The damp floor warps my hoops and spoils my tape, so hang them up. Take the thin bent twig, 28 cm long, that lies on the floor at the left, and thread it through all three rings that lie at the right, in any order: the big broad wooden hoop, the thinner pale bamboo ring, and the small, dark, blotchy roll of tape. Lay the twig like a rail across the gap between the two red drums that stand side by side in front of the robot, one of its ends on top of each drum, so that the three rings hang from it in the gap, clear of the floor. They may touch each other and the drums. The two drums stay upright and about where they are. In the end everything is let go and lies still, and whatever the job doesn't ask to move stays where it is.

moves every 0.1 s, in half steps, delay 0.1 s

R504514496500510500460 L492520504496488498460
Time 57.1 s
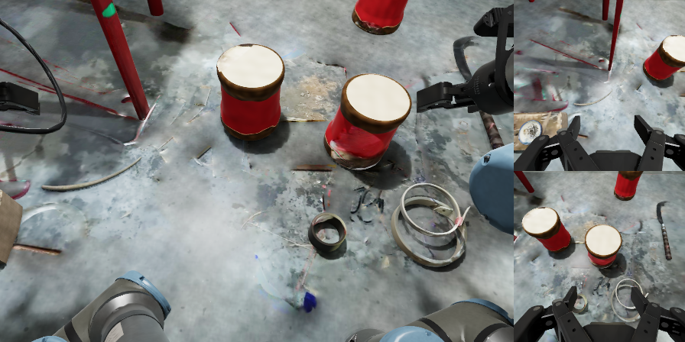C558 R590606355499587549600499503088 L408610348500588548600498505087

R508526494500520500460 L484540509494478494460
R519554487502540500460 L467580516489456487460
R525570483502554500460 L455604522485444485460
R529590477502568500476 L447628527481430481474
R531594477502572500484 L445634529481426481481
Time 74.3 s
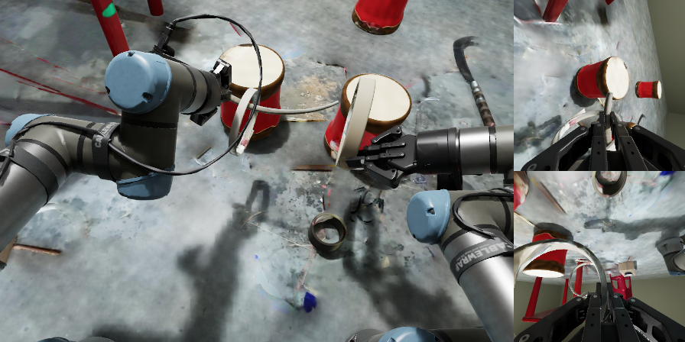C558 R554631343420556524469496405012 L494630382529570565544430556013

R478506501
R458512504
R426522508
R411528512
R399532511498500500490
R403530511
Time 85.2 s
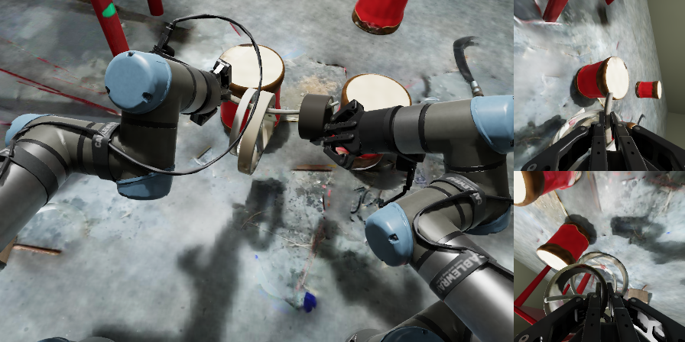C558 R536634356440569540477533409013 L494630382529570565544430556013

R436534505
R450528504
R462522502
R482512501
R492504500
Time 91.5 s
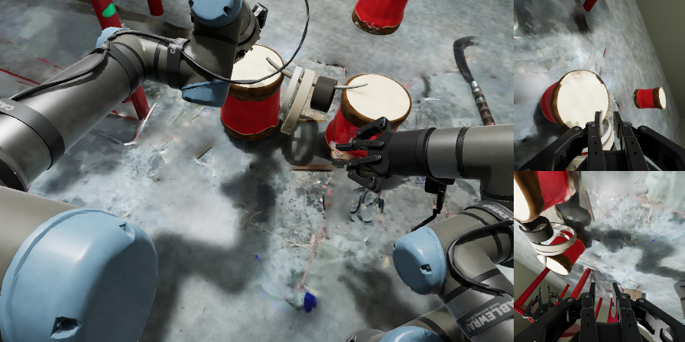C558 R549632345440569540477533408031 L506627424519571567554435554026

L456468500
L480486501
L490496500
hold
hold
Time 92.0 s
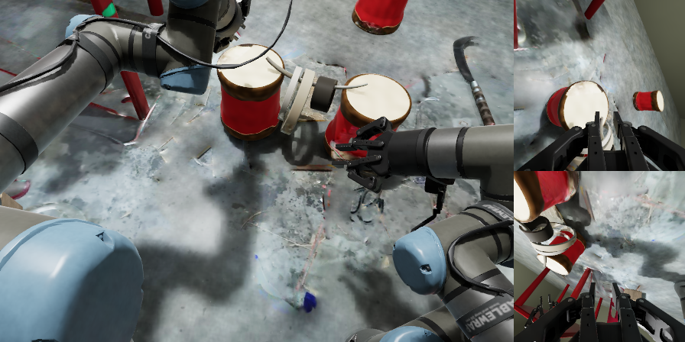C558 R549632345440569540477533408031 L499621424519571567554435554026

hold
hold
hold
hold
hold
hold
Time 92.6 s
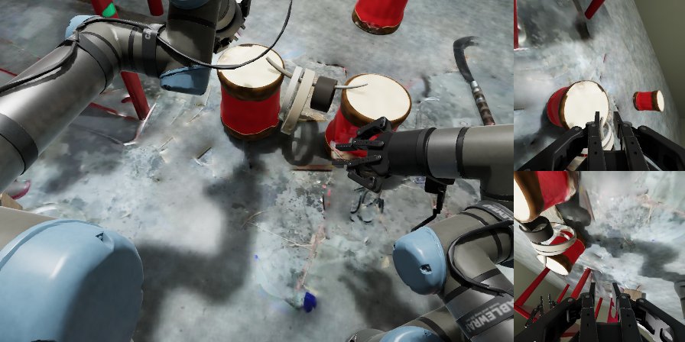C558 R549632345440569540477533408031 L499622424519572567554435554026

hold
hold
hold
hold
hold
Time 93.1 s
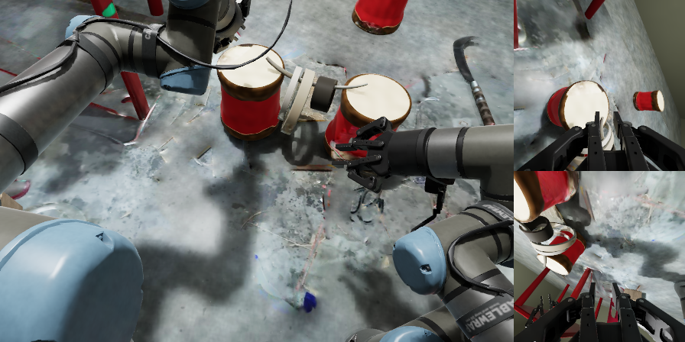C558 R549632345440569540477533408031 L499622424519572567554435554026

hold
hold
hold
hold
hold
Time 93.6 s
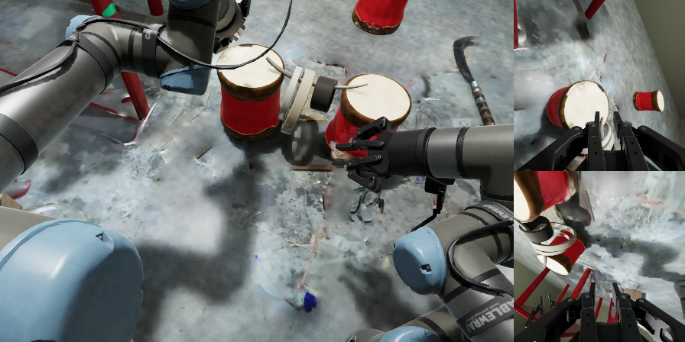C558 R549632345440569540477533408031 L499622424519572567554435554026

done
